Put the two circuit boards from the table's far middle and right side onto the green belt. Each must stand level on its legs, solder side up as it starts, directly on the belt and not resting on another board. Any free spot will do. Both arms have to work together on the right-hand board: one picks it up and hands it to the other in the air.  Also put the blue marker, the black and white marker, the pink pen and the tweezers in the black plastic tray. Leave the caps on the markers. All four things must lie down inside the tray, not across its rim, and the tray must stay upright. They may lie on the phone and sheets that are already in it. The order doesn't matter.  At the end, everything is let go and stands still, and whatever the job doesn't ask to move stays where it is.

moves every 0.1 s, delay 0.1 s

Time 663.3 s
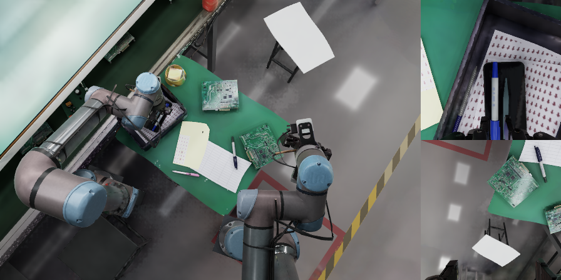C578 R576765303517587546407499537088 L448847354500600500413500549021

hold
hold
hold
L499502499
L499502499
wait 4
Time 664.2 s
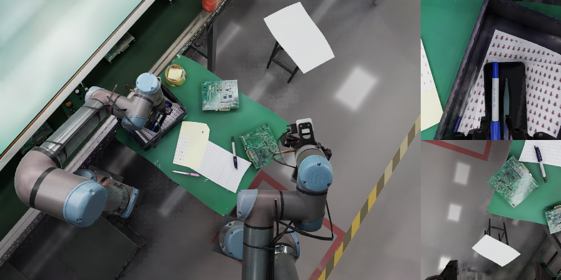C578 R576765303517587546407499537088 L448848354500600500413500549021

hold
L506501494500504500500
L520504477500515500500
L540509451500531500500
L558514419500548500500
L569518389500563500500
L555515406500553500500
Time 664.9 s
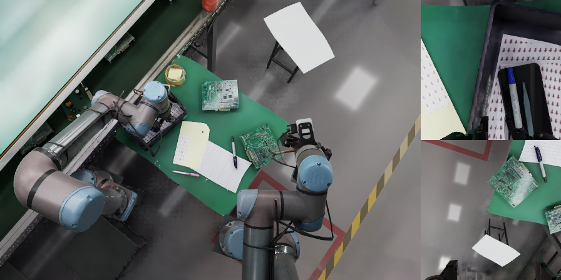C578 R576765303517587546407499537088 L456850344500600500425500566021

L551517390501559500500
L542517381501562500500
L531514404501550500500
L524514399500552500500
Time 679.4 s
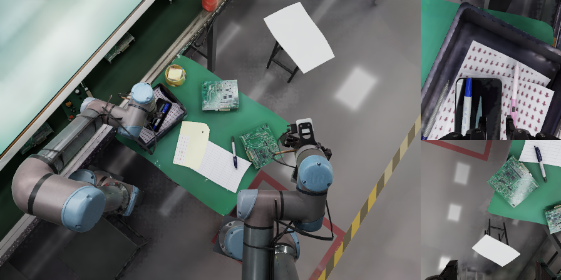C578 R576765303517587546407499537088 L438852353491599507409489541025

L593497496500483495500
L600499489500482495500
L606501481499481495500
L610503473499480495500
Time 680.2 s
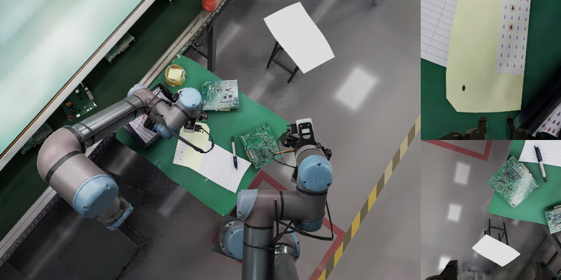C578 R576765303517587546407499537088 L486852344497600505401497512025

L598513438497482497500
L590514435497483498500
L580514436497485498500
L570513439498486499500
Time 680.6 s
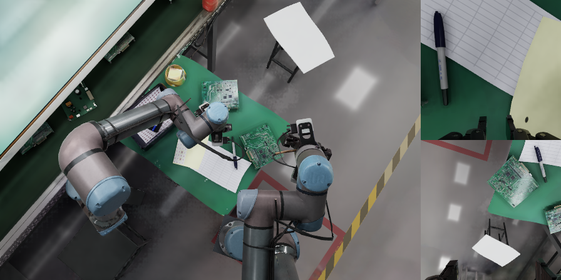C578 R576765303517587546407499537088 L509854330499600502400499496025

L558512445498488499500
L546510454498491500500
L532508466499493500500
L520506478499496500500
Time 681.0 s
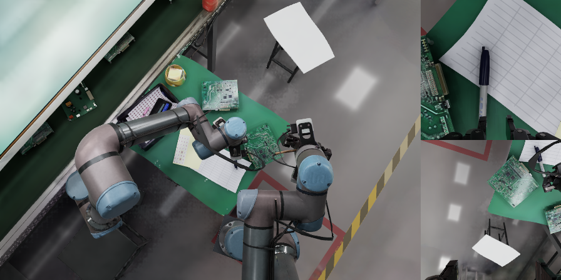C578 R576765303517587546407499537088 L524857316500600501401500486025

L512504487
L506503493
L503502496
L502501498
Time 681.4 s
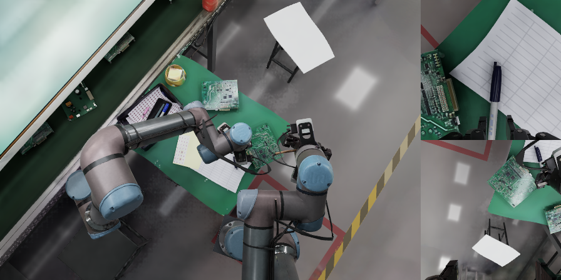C578 R576765303517587546407499537088 L528858312500600500401500484025

hold
hold
hold
hold
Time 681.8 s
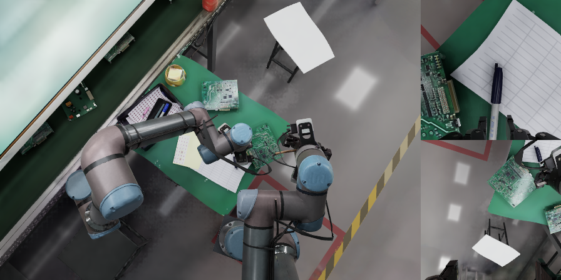C578 R576765303517587546407499537088 L528858312500600500401500483025

hold
L500504501500502500500
L500508501500505500500
L501512502500507500500
L501515502500509500500
L500517502500507500500
L500517502500505500500
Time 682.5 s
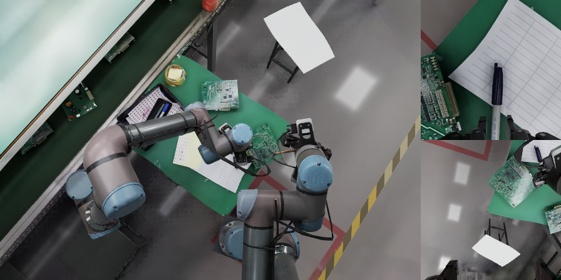C578 R576765303517587546407499537088 L529861312500600500401500488025

L499516501500503500500
L499515501
L499514501
L499511501
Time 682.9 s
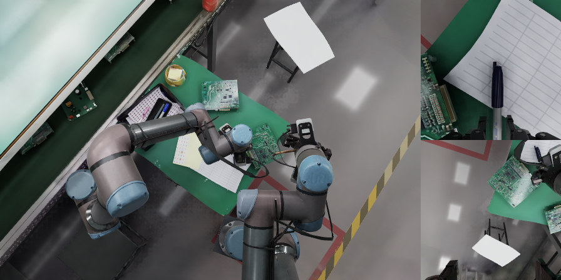C578 R576765303517587546407499537088 L529864312500600500400500492025

L499508501
L499507500
L499504500
L499503500
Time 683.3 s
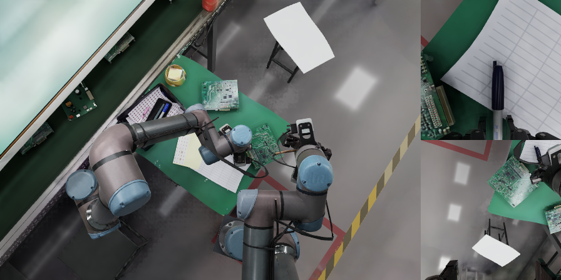C578 R576765303517587546407499537088 L529867312500600500400500492025

L499502500500500500476
L499501500500500500476
L499501501500500500476
hold
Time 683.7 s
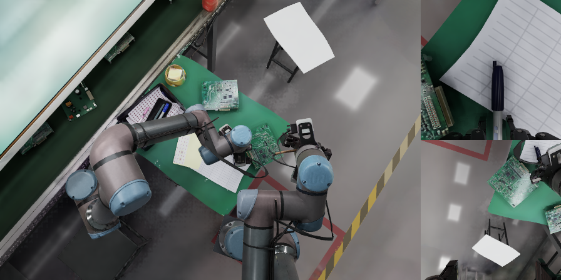C578 R576765303517587546407499537088 L529867312500600500400500492018

L499500501500500500490
L499500501500500500490
L499500501500500500490
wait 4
L500498500
L500496500
L500491500
L499486500
L500481500
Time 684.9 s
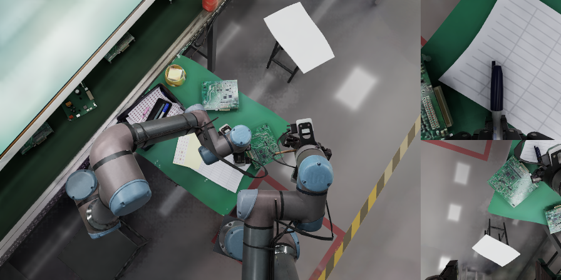C578 R576765303517587546407499537088 L528867312500600500400500492010

L501478501
L501481501
L501486501
L502490501
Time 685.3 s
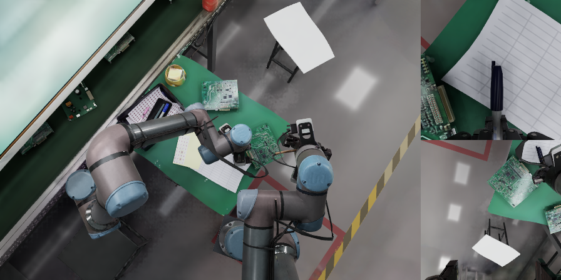C578 R576765303517587546407499537088 L528863312499600500400499492010

L502493501
L502495501
L501496501
L501498501
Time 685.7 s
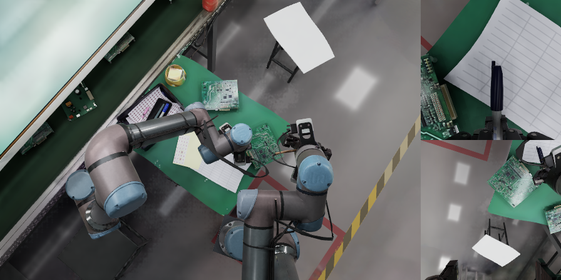C578 R576765303517587546407499537088 L528862312500600500400500492010

hold
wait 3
L498500502
L492498509500502500490
L482495520500503500490
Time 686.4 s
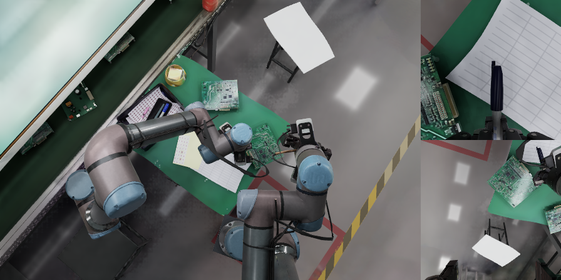C578 R576765303517587546407499537088 L528861313500600500400500492010

L470491532501506500490
L456487545501508501490
L443484555501510501490
L430482562501512501490
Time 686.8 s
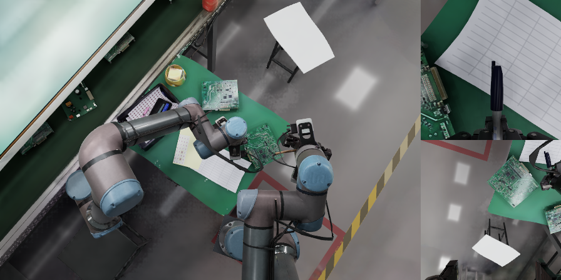C578 R576765303517587546407499537088 L522859320500600501400500496010

L418480565501514501490
L408480565500515501490
L400481563500516501490
L394482557500517502490
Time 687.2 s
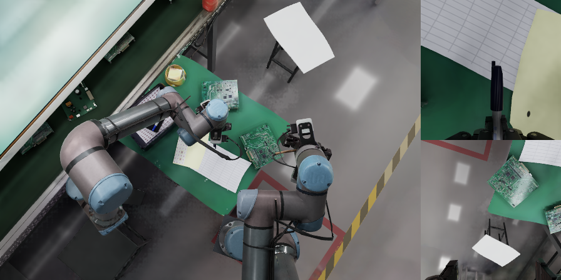C578 R576765303517587546407499537088 L504854336499600501400499507010

L390484550500518502490
L389486542500518502490
L391489533500517502490
L395491525500517502490
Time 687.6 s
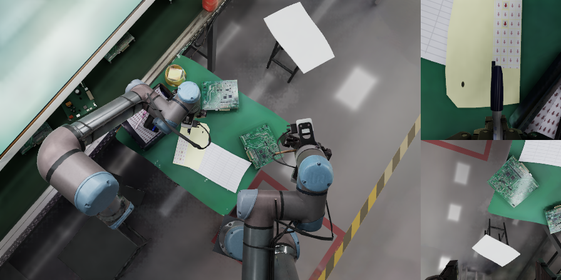C578 R576765303517587546407499537088 L479850350498600502402498521010

L401494517500516502490
L410496510499515502490
L421498504499513502490
L433500500499511502490
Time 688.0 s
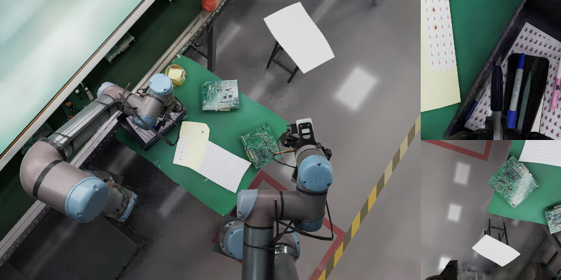C578 R576765303517587546407499537088 L455848355497600502406497534010

L447501498499509501490
L462501497499507501490
L475502498499505500490
L486501498
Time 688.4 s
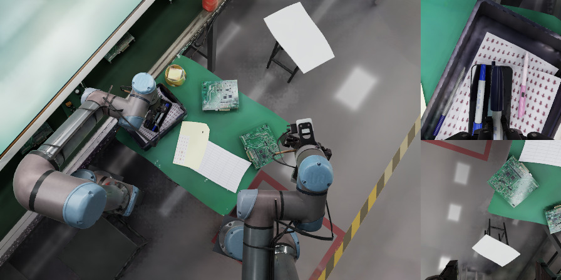C578 R576765303517587546407499537088 L441847356496600502409496541010

L492501498
L496501498
L498501498
L499501498
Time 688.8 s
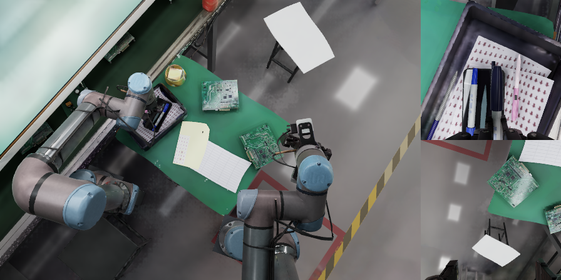C578 R576765303517587546407499537088 L439847356496600502410496543010

L500501499
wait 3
L500506500
L500511500
L500515500
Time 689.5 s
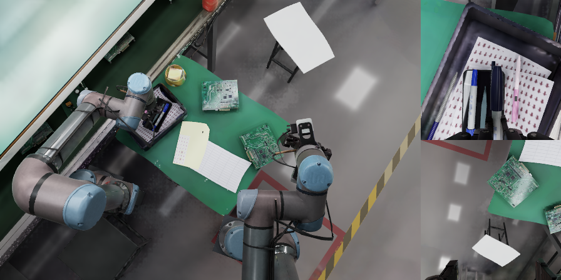C578 R576765303517587546407499537088 L438848355497600502410496543010

L500518501
L500520501
L499520501
L499521501
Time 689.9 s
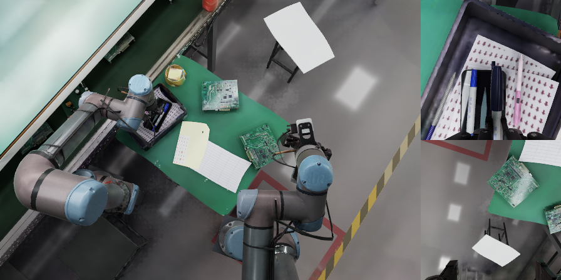C578 R576765303517587546407499537088 L438852355496600501410496543010

L499521501
L499521501
L499521501
L499516500
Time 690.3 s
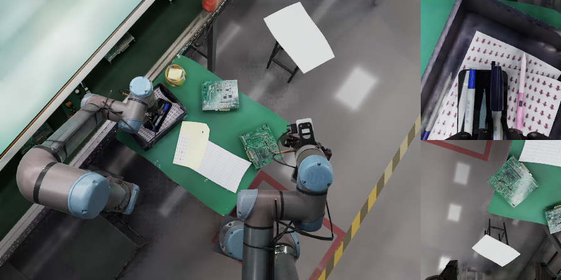C578 R576765303517587546407499537088 L438857355496600501410496543010

L499514500
L499512500
L500510501
L500507501
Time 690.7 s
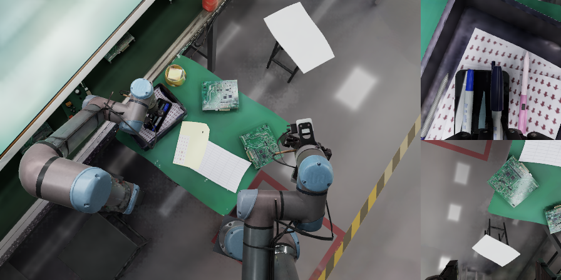C578 R576765303517587546407499537088 L438860355496600501410496543010

L500505501500499501514
L500503501500499501511
L500502500501499500511
L500501501501500500511
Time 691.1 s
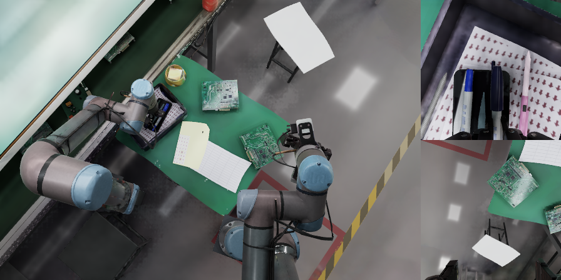C578 R576765303517587546407499537088 L438862355496600501410496543014

hold
hold
hold
hold
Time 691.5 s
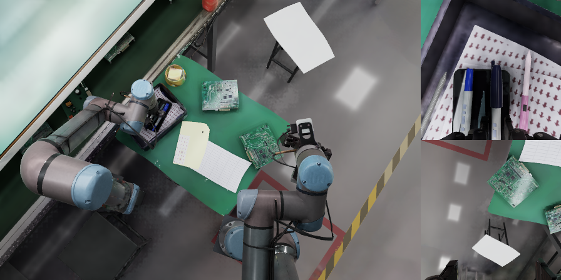C578 R576765303517587546407499537088 L438862356496600502410496543021

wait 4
L500496499
L500493499
L501488499
L501483501
L501480501500500500505
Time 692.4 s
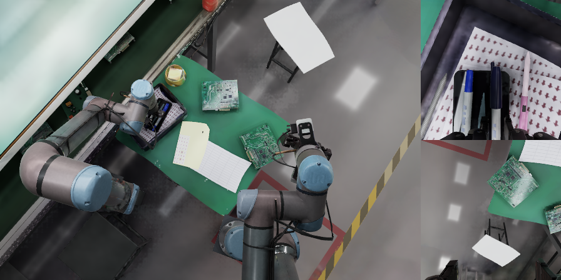C578 R576765303517587546407499537088 L438861355496600502410496543021

L501479501500500500505
L502478500500500500507
L502478500500500500507
L501482500
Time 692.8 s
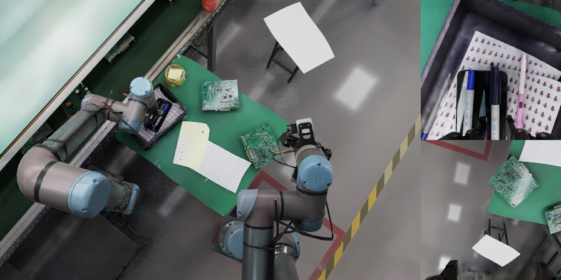C578 R576765303517587546407499537088 L438856355496600501410496543026

L501487501
L501492501
L501495501
L501497501
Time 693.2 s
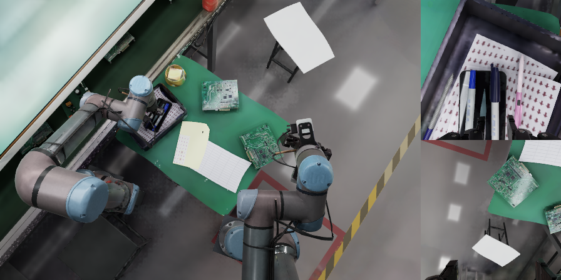C578 R576765303517587546407499537088 L438853355496600501410496543028

L501498501
hold
hold
hold
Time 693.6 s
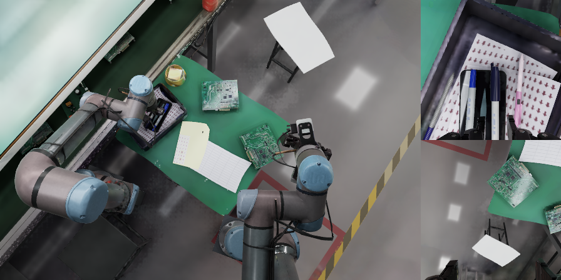C578 R576765303517587546407499537088 L438853355496600502410496543028

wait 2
R500502501499499500500
R499508503496497500500
R498518506492494501500
R496530509487490503500
R495543512483486505500
R494555514479482507500
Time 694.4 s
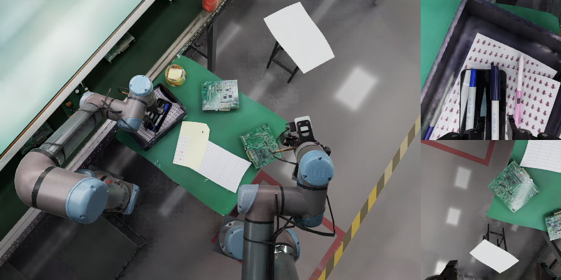C578 R576769305515590542405500532088 L439853356496600502410496543028

R493565515476479511500
R493574514474476515500
R493581513473474519500
R493586510474473524500
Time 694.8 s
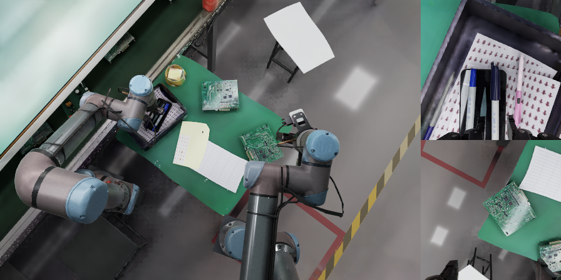C578 R574784308501597525401497516088 L439853356496600502410496543028

R493588508476474529500
R494588506479475534500
R495587505482478538500
R496584504487481541500
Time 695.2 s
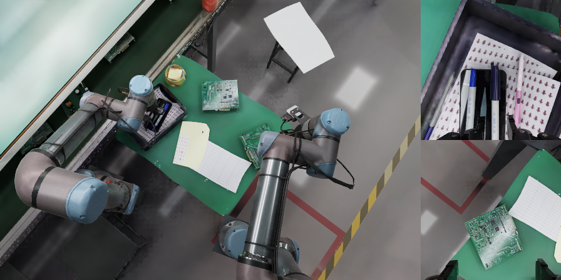C578 R573805310476597502403476497088 L439853356496600502410496543028

R498581504491485543500
R500576504496489544500
R503572505500493544500
R506567505504497542500
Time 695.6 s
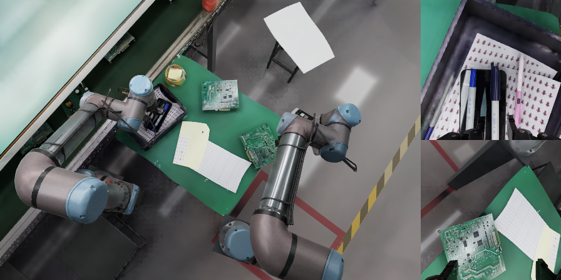C578 R572825311445583488418444487088 L438853355496600502410496543028

R508562506506501539500
R509556506508504534500
R510550506508506530500
R510542505508507525500
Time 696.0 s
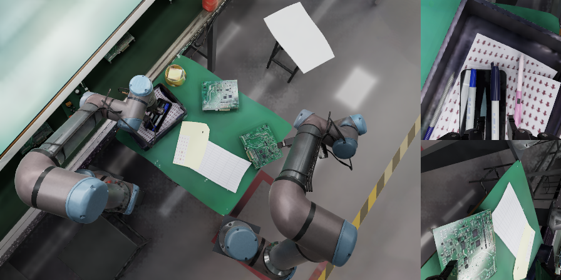C578 R573840313421561490441421483088 L438853355496600502410496543028

R509534504507507519500
R507525503505506514500
R505516502503504509500
R503509501502502505500
